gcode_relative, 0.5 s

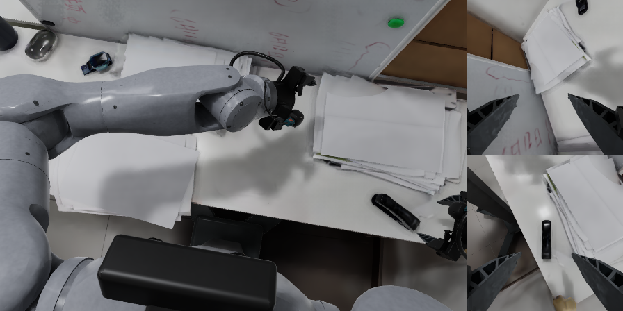R 191 -436 130, 16 29 -94, 88 -47 0, 82. L 402 -120 154, 37 -60 -71, -70 32 -64, 82. Camera 106 -20 899, 19 3 -98, 17 -98 0

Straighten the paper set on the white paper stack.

M2
